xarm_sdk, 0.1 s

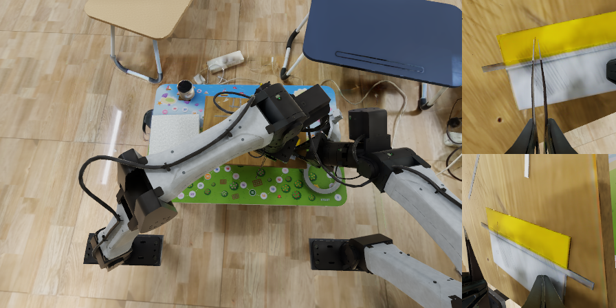R 259 -153 118, 28 69 -67, -13 -66 -74, 0. L 254 -80 142, 10 -7 -99, -44 -90 2, 10. Camera 53 6 715, 31 2 -95, 2 -100 -1
right.set_servo_cartesian([259.0, -152.8, 118.4, -132.1, -5.6, -17.1])
right.set_gripper_position(0)
left.set_servo_cartesian([253.7, -79.9, 142.0, 178.9, -7.1, -25.9])
left.set_gripper_position(82)

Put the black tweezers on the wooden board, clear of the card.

right.set_servo_cartesian([258.5, -153.7, 126.9, -132.3, -5.7, -17.3])
left.set_servo_cartesian([260.4, -56.2, 152.4, 179.7, -5.3, -25.1])
left.set_gripper_position(71)
